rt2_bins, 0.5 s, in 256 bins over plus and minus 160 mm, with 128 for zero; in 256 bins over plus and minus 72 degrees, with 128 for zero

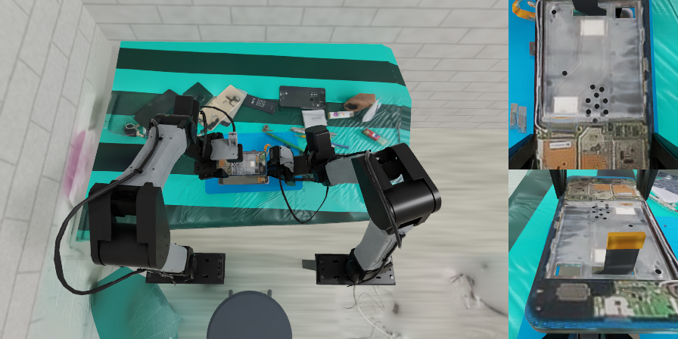R 272 22 39, -3 94 -34, 100 3 0, 15. L 282 131 78, 0 -48 -88, -100 -3 2, 73. Camera 29 49 824, 30 0 -95, 1 -100 1

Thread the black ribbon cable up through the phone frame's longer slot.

0 128 128 128 128 128 128 223 128 128 128 128 128 128 99
